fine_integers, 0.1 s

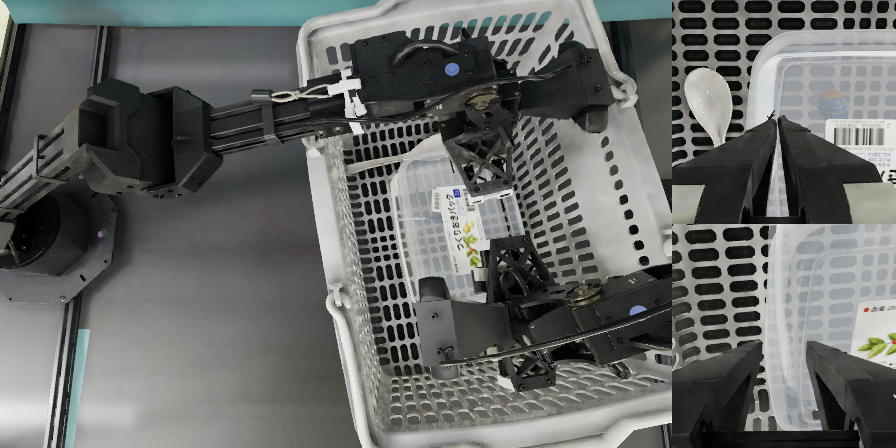R -98 -154 129, 13 14 -98, 98 15 15, 20. L 87 -146 139, 5 -24 -97, -98 -19 -1, 0. Camera -135 1 684, 24 4 -97, 2 -100 -4
-9779,-15363,12946,20239,23754,3003,2003,8705,-14622,13915,22921,-18966,2947,0

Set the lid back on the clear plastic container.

-9577,-15240,12217,20055,23726,3156,0,8903,-14703,14394,22880,-18780,3172,0
